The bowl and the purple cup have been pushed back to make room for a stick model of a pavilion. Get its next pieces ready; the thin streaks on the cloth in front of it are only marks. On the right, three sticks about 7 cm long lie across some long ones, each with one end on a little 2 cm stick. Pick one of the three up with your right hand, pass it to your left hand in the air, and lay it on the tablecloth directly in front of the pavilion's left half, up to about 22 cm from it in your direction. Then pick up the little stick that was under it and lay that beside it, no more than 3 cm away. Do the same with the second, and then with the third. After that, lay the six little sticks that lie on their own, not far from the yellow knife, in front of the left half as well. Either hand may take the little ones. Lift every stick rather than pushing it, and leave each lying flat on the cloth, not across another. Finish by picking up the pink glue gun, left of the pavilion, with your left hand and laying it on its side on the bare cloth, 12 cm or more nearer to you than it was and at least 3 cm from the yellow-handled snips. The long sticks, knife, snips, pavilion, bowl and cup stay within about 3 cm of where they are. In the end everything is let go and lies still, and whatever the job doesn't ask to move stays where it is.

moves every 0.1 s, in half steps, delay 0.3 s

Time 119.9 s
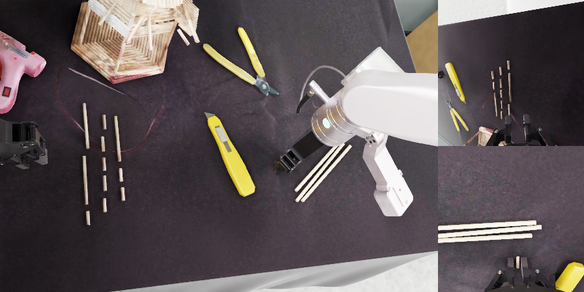C561 R587677326500600500430500428011e639562291 L494657307556582508419557488018e427569237

R502506496498500498495
R500506496498498498495
R500504496500500500495
hold
R502502498
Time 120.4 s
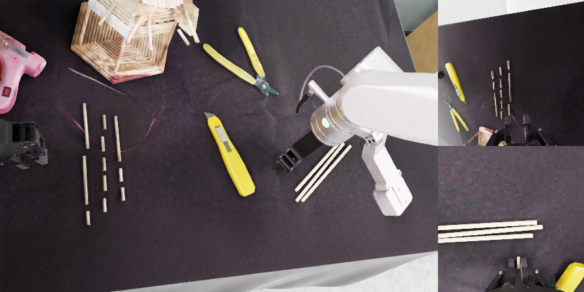C561 R587678326500600500430500428006e638563292 L494657307556582508419557488018e427569237

R502502496
hold
hold
hold
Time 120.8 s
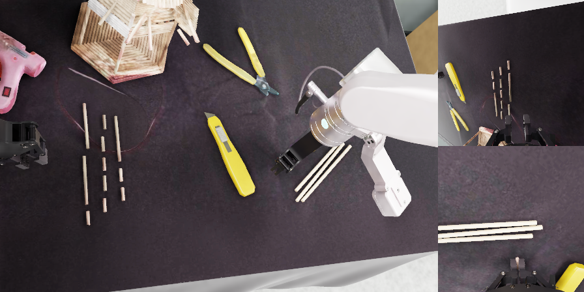C561 R587678326500600501430500428003e638563292 L494657307556582508419557488018e427569237

R498492498
R496482496
R469464490500508500500
R441452483500518502500
R400454468500524504500
R378460459502532504500
R365474450502534504500
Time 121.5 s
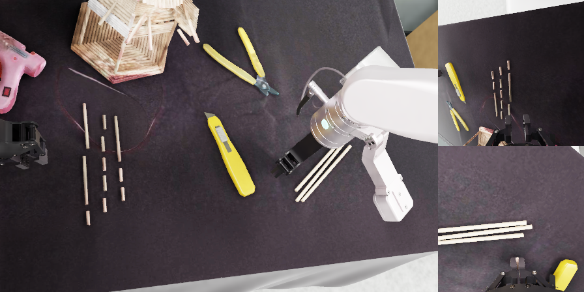C561 R584674323500600499426499432003e637561292 L494657307556582508419557488018e427569237

R365484448500534504500
R365498444500534506500
R365506446500534506500
R375520449500534504500
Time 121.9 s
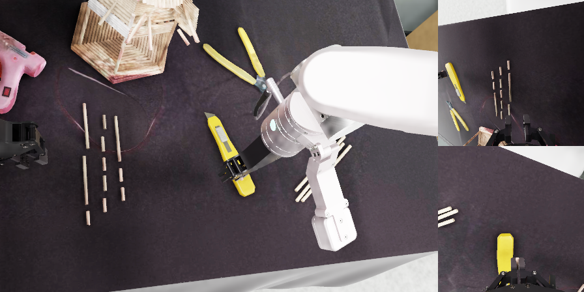C561 R561668314498600498412497453003e626560296 L494657307556582508419557488018e427569237

R378528453500532504500
R414534465498522502500
R443534477498514502500e456548493
R476526495500508502500e482534495
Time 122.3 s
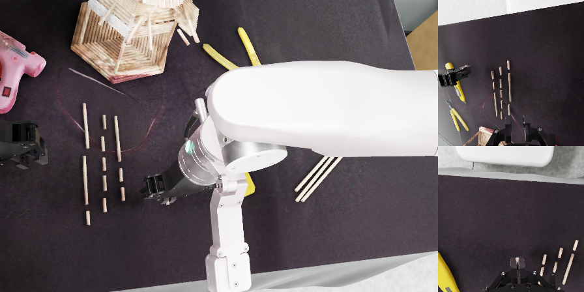C561 R535671303494600499403494477003e609566299 L494657307556582508419557488018e427569237

R488516497
R496504506
R498500506
R496500506
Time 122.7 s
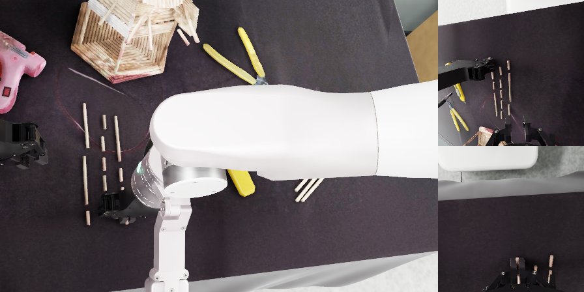C561 R526677298493600498401493486003e601574298 L494657307556582508419557488018e427569237

R496500506
R498498504
hold
hold
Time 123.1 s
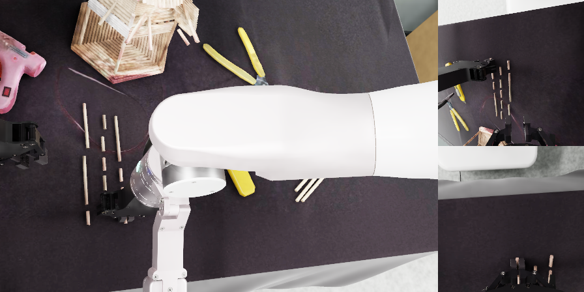C561 R526678299493600498401493486003e601574298 L494657307556582508419557488018e427569237

R500498502502500500509 L493504514504502508536
R500496502502500500509 L486506529507504518536
R502488500500498500507 L472508563516508539526
R506480500 L463510584521512555507
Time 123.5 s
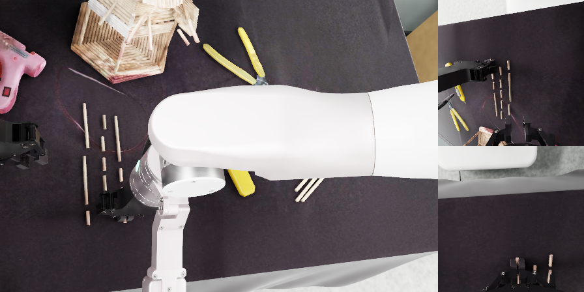C561 R526678299493600499401493486004e601574298 L494657307556583508418556488023e428569237

R525462513500500504500 L463506594523514561500
R545446525500500508500 L463506594521514561500
R578438545497502514500 L474504571515512545500
R597436552497502518500 L485504549510508529500
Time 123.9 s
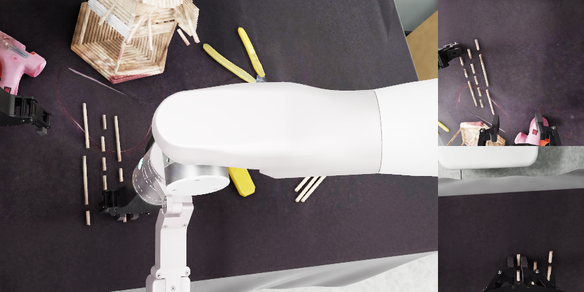C561 R527675299493600499401493485011e604572298 L487660320529595515404529498053e432567246

R609440558499502518500 L489504523505502514500
R603444552499502518500 L498500508
R578460541499502514500e594490461
R554472529500502508500e562498469
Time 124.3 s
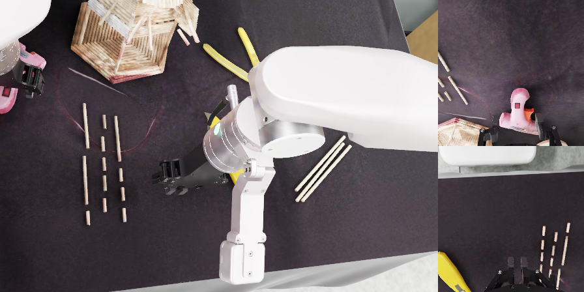C561 R542664308483598497403483485011e623564297 L482661332503597524400501506053e439565256

R520486509
R504494502
R496496500
R498496500
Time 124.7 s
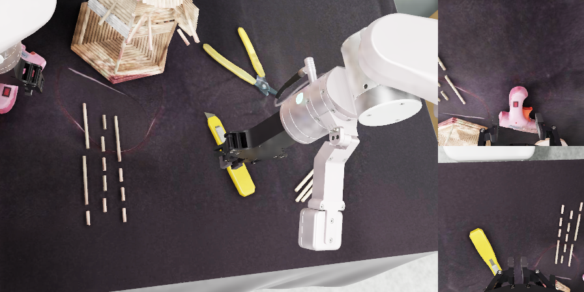C561 R557657315475597496404475486011e640561290 L481661333501597524400500506053e440565257

R498496500
R498496500
hold
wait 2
L500514506500504500500
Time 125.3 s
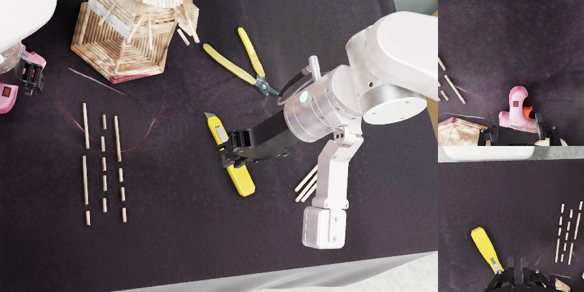C561 R557656315475597496404475486011e641561290 L482661333501597524400500506053e440565257

L499526510500506500500
L497550514500506500500
L497564516498506500500
L497558510
L498540506
L498524506
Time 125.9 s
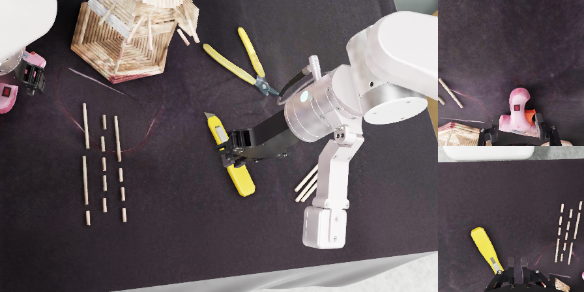C561 R557656315475597496404474486011e641561290 L482667336503597525401500511053e442568259

L496516504
L498508502500500500460
L498506500500500500460
L498504500500500500460
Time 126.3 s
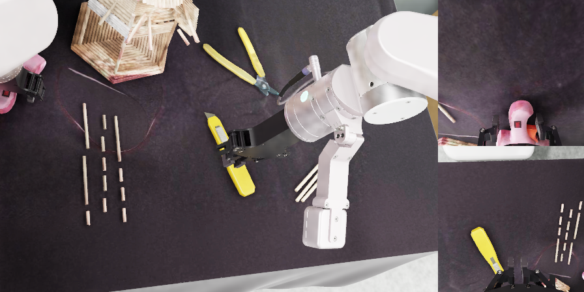C561 R557656315475597496404474486011e641561290 L482674337503597524401500511053e444571262

L498504500500500500468
L498504500500500502468
L498504500500500502468
L498504498
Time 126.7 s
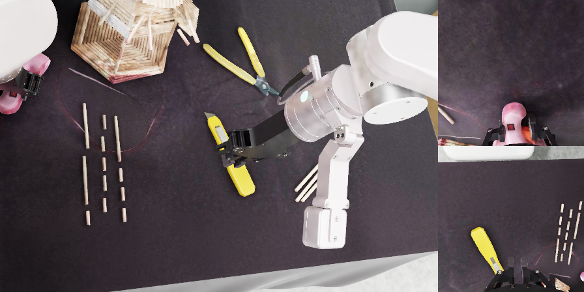C561 R557656315475597496404474486011e641561290 L482674337503597524401501512033e445572262

L498504498
L498504498
L498504498
L498504498
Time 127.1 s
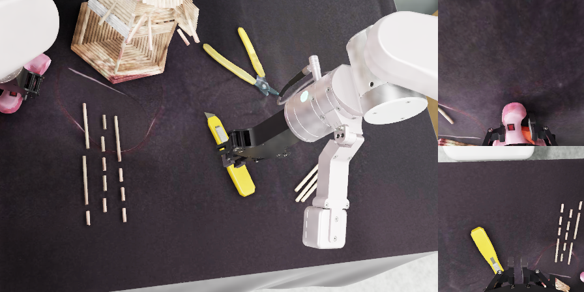C561 R557656315475597496404474486011e641561290 L482674338503597524401500512033e445571262

L498504498
L498504498
L498504498
L498504498
L498498496
L496494496
L496482492
L498470492
L500458492
L500454492
L500460496
L500470500
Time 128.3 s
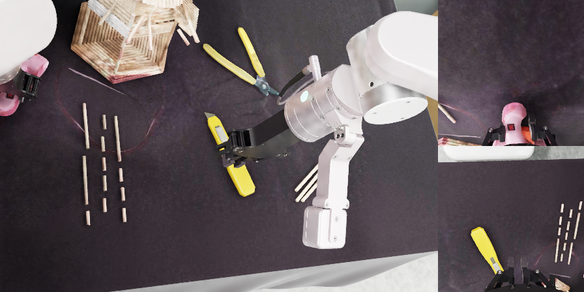C561 R557656315475597496404474486011e641561290 L481671335502597523401500511033e443570260

L500482502
L502490502
L502494502
L502494502
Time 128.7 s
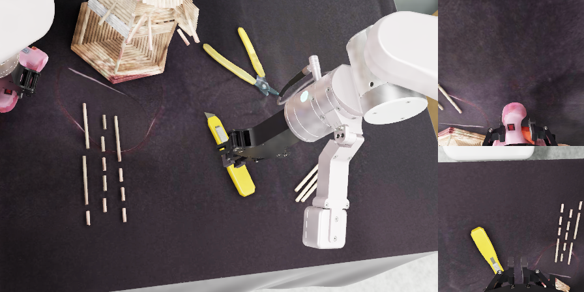C561 R557656315475597496404474486011e641561290 L481666334502597524401500511033e441567258

L502494504
L502494504
L500496502
hold
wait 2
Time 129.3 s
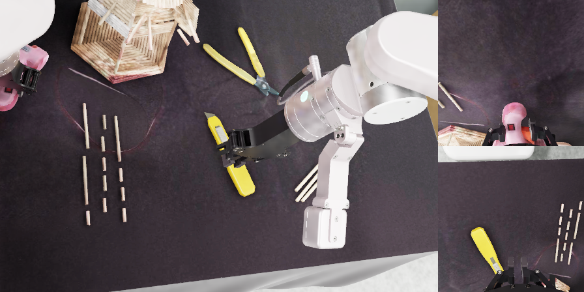C561 R557656315475597496404474486011e641561290 L481665334502597524401500512033e441567258

L501500486
L502500472
L503504440
L503506418
L504506400
L504504396
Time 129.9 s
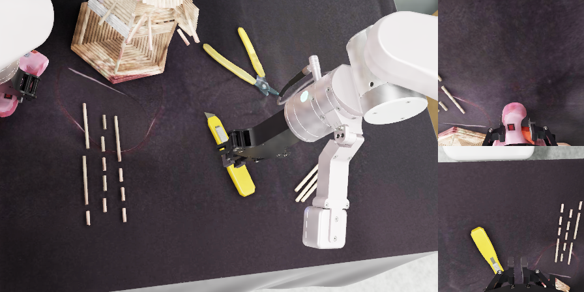C561 R557656315475597496404474486011e641561290 L481664330502597525401499511033e439566255

L504508396
L504510400
L505516420
L503522440e484518461
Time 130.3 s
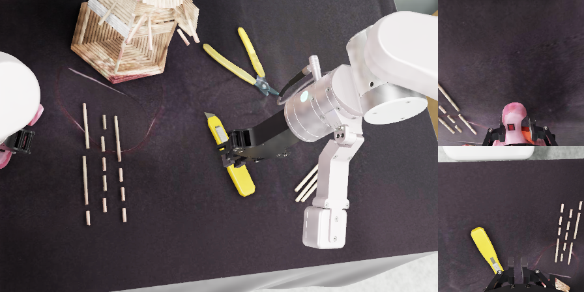C561 R557656315475597496404474486011e641561290 L482665312502597524401499511033e431566245

L502528468e493520482
L501532484
L502526494
L498520496
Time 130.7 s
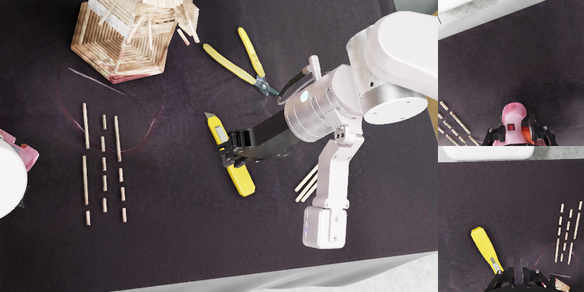C561 R557656315475597496404474486011e641561290 L482668299502597525401499512033e427568236

L500514498
L498512500
L500510500
L498510498
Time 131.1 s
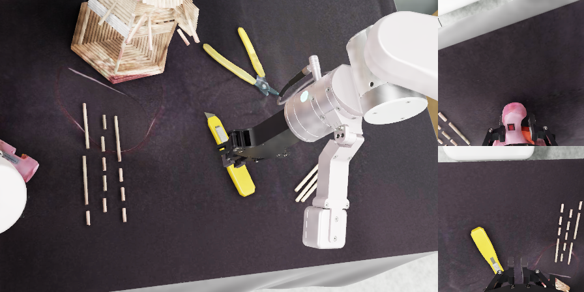C561 R557656315475597496404474486011e641561290 L483672297503597524401500512033e427570236

L500508498
L498506498
hold
hold
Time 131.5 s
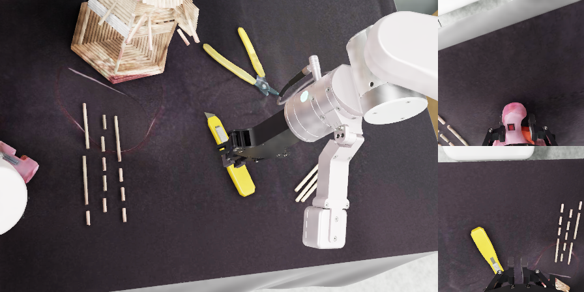C561 R557656315475597496404474486011e641561290 L483673297503597524401500512033e428570237

hold
hold
hold
hold
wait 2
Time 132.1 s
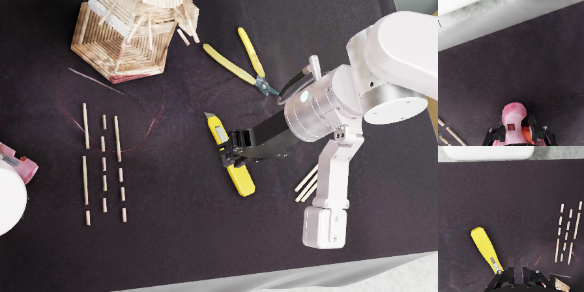C561 R557656315475597496404474486011e641561290 L483674297502597524401500512033e428571237

L500498500500500500522
L500498500500500500522
L500496500500500500519
L500494498500500500505
L500486496
L502480494
L500462492
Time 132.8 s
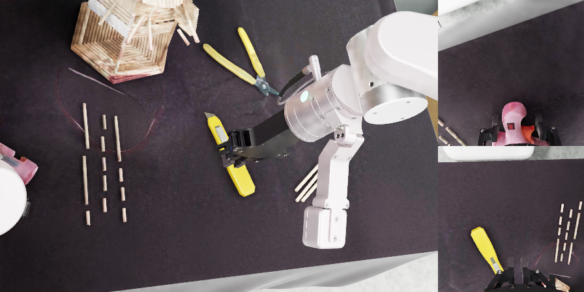C561 R557656315475597496404474486011e641561290 L482674297502597524401500512053e428570237

L501450488
L499442490
L501442490
L500456492
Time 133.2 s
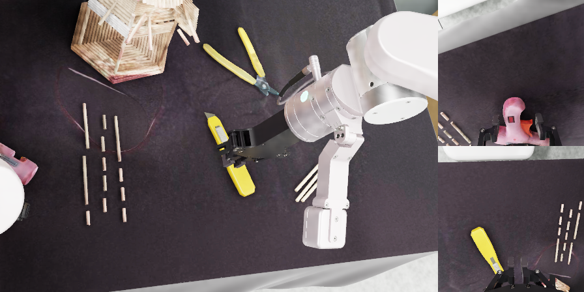C561 R557656315475597496404474486011e641561290 L482669296502597523401499511053e427569234

L500468496
L500484496
L500492500
hold
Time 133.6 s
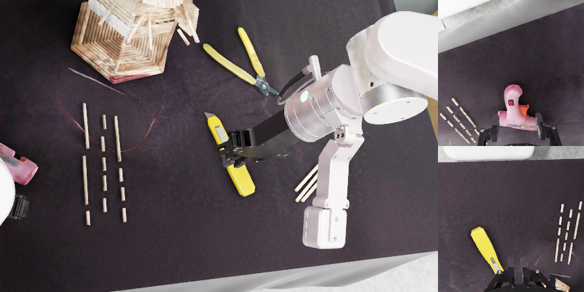C561 R557656315475597496404474486011e641561290 L482660294502597524401500511053e425566230

hold
hold
hold
hold
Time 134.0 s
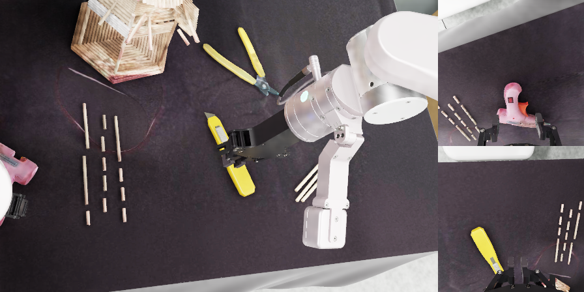C561 R557656315475597496404474486011e641561290 L482658294502597524401500511053e425566229

hold
hold
hold
hold
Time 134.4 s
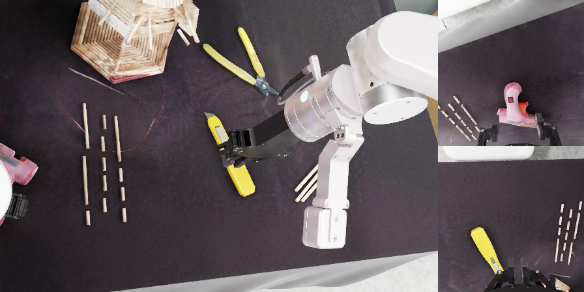C561 R557656315475597496404474486011e641561290 L482658293502597524401500511053e425566229

hold
hold
hold
hold
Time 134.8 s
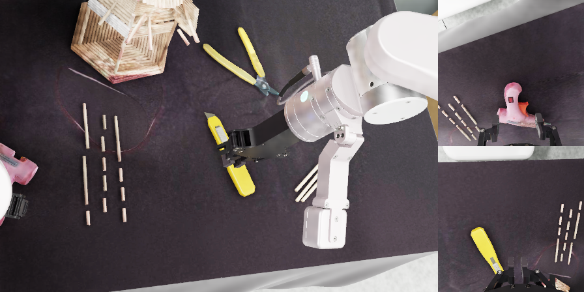C561 R557656315475597496404474486011e641561290 L482658293502597524401500512053e425566229

done
